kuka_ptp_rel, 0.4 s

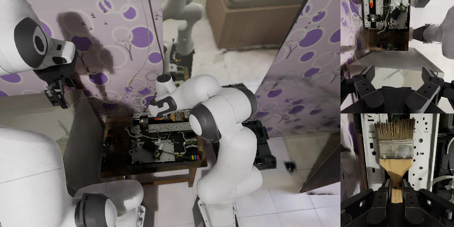R joints 10 12 13 -132 -4 143 74, 488 -25 118, 0 0 -100, -100 5 0, 20. L joints 2 -37 6 -101 4 65 54, 269 303 628, 0 0 -100, -100 0 0, 85. Camera -193 -4 1135, 57 -4 -82, -10 -99 -3

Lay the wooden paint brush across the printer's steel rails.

R: PTP_REL {A1 0.05, A2 -0.09, A3 -0.02, A4 -0.10, A5 -0.10, A6 0.11, A7 0.13}
R: GRIP(37.2)
